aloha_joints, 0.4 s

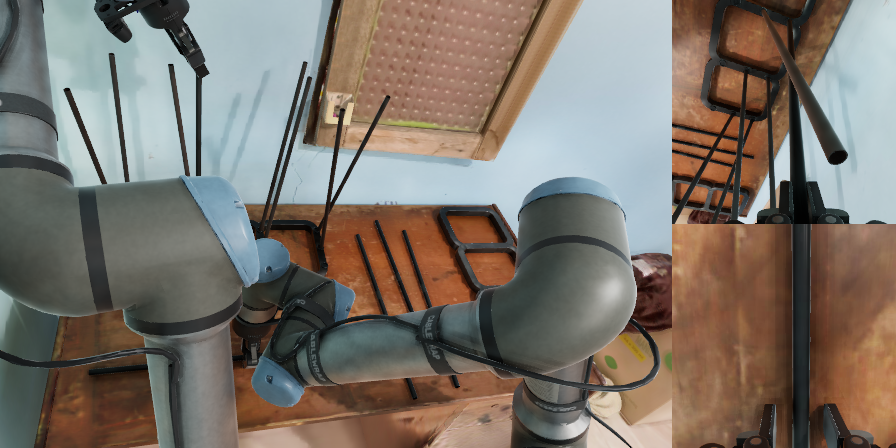R joints -31 -114 -113 -41 90 148, 395 92 15, 0 0 -100, -100 -2 0, 34. L joints -79 -119 -42 -104 61 260, 732 186 456, 17 -43 -88, 94 35 1, 12. Camera -110 198 920, 67 -28 -69, -20 -96 20
[-1.377, -2.069, -0.738, -1.817, 1.065, 4.531, 0.13, -0.537, -1.996, -1.972, -0.717, 1.569, 2.579, 0.39]

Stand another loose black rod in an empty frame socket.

[-1.375, -2.070, -0.754, -1.809, 1.068, 4.533, 0.00, -0.537, -2.001, -1.972, -0.714, 1.568, 2.581, 0.39]
